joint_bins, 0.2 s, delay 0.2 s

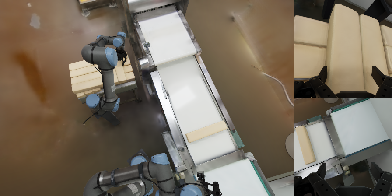R joints -113 -57 -99 -88 81 14, 235 -596 504, 34 -32 -88, -65 -76 2, 88. L joints -45 -122 -98 -90 96 146, 378 539 18, -53 -38 -76, -84 33 42, 88. Camera 107 -262 1493, 19 24 -95, 78 -62 0

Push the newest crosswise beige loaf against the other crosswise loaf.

128 128 128 128 128 128 255 128 133 131 120 128 128 255
